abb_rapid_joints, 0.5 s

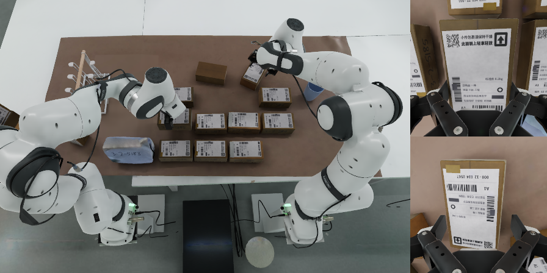R joints -3 17 13 -111 9 139 35, 634 -246 69, 12 22 -97, -48 -84 -25, 88. L joints -70 -18 31 -145 13 133 46, 365 168 93, 2 0 -100, -100 3 -2, 85. Camera -140 10 1135, 37 1 -93, -1 -100 -1
T_ROB_R: MoveAbsJ [-2.7,17.5,13.0,-111.2,8.9,138.9,35.1], vmax, fine, tool0;
T_ROB_R: g_MoveTo 88.4;
T_ROB_L: MoveAbsJ [-70.1,-18.2,30.6,-145.0,13.1,132.5,46.3], vmax, fine, tool0;
T_ROB_L: g_MoveTo 85.0;

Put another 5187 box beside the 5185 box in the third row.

T_ROB_R: MoveAbsJ [-1.1,21.5,12.7,-108.2,7.7,140.0,36.9], vmax, fine, tool0;
T_ROB_L: MoveAbsJ [-70.7,-10.8,32.1,-146.9,10.7,141.7,48.2], vmax, fine, tool0;
T_ROB_L: g_MoveTo 45.3;
